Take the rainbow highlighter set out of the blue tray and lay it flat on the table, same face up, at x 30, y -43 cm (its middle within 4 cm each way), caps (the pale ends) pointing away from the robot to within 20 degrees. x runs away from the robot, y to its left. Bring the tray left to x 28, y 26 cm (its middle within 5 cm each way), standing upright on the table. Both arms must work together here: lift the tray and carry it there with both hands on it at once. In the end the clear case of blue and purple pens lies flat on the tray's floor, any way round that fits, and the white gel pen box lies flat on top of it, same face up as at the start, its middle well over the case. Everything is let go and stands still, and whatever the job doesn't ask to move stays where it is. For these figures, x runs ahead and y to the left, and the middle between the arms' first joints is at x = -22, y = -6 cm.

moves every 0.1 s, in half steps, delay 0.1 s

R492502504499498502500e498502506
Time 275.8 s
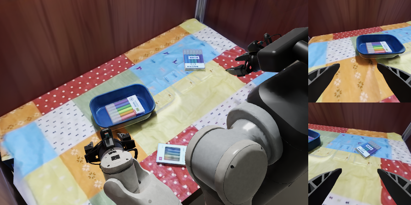C551 R582702462436561547559501580083e644688362 L464699372471558576593500536083e546687283

R469504511498496506500e494506524
R435508518494492511500e489512544
R405512525492486514500e480516568
R383514531491482515500e474514589
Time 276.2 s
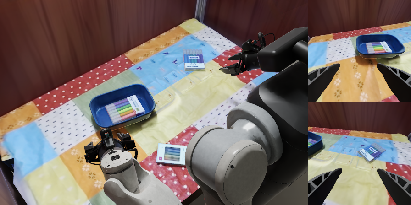C551 R573704465431559542556506583083e642689368 L464699372471558576593500536083e546687283

R370518534489480511500e469510605
R366524536489480504500e465500617
R372528538490482497500e463488623
R390534541489484489500e463476626
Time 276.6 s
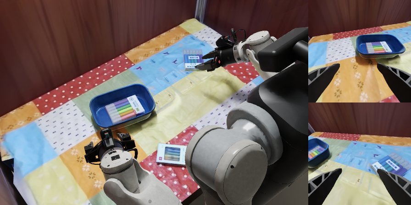C551 R547708471423557528544516588083e636690389 L464699372471558576593500536083e546687283

R416540554492488481500e464462624
R448542571497494475500e469450618
R484542583498502470500e475440607
R515538598500508467500e481436594
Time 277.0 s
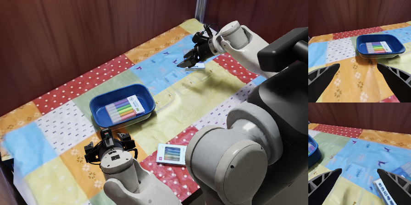C551 R533716483430569520541516590083e630682413 L464699372471558576593500536083e546687283

R540530605503514467500e486436580
R556518601505516471500e493440565
R563508589506516476500e498448549
R556502571503514482500e499460534
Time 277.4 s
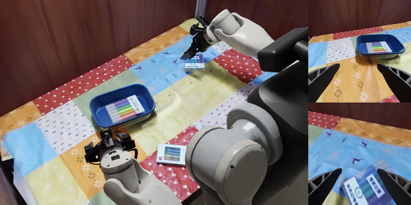C551 R541722503448581527552505585083e627671428 L464699372471558576593500536083e546687283

R537500544501508488500e498476522
R517498518e498490509
R505500504
hold
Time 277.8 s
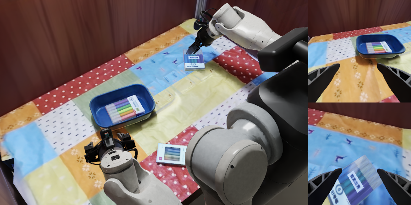C551 R547722510455584530556500583083e626665432 L464699372471558576593500536083e546687283

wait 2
R477510517496500495500
R454518533491498488500
R456510527493496489500
R477524523496498492500
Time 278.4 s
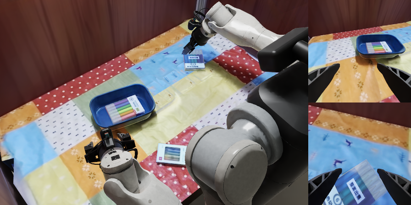C551 R542724513459587526555501584083e617662435 L464699372471558576593500536083e546687283

R485554519498500493500
R496548505
R512526494
R518510486498504499500
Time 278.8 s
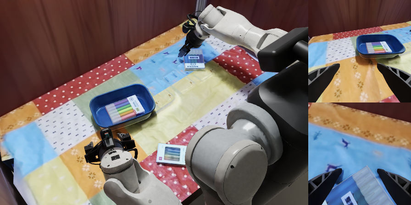C551 R539732516462589525555500584083e607659437 L464699372471558576593500536083e546687283

R520506478497508498500
R517500475497512498500
R516502472495516496500
R516502469495516496500
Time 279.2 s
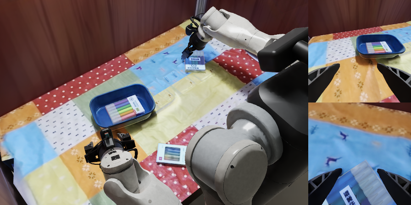C551 R544733512466590526561500579083e613662435 L464699372471558576593500536083e546687283

R514502468495516496500e552468520
R527504468497516490500e550466521 Le504504511
R528504464496518489500e540476513 Le506506512
R527502455493522489500
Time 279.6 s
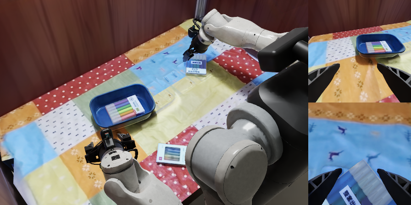C551 R547733507471592527571502571083e620661436 L464700372471558576593500536083e546687283

R524500450492526491500
R521502443491528493500
R523502442491530493500
R519502439489532494500e519508492
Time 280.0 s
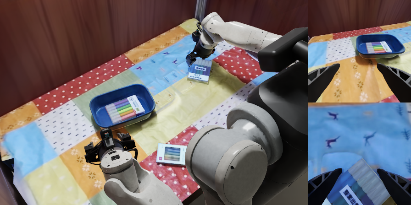C551 R553733497484595526584500554083e625662435 L464699372471558576593500536083e546687284

R516502434488534496500e520494500
R521500438491534493500
R515500435491534495500
R511502433494534498500
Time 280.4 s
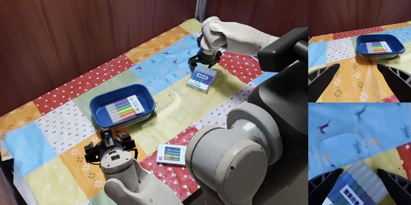C551 R557733484493597522595500530083e629663434 L464699372471558576593500536083e546688284

R510500432497536500500e524498496
R505502428499536502500e521494499 Le504504511
R505502431501534498500 Le506504512
R496502426498534499500
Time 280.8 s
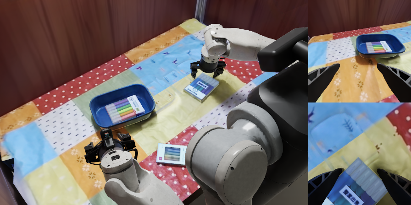C551 R559732471499598521600500502083e632664432 L464700372471558576593500536083e547688285

R492502423497532500500
R480500424499522502500e492476519
R477500429501512498500
R480498454
